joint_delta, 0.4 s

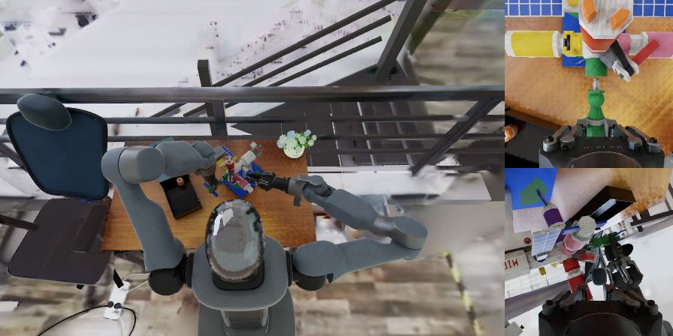R joints -1 16 -53 119 -96 2 23, 413 -25 247, 34 92 -20, -86 39 34, 22. L joints 95 81 -49 -110 -135 37 10, 406 129 164, 2 -2 -100, -73 -68 0, 24. Camera -157 -35 1370, 48 -1 -88, -2 -100 0

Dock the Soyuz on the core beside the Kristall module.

R500500500500500500500501 L503507502506497500504476
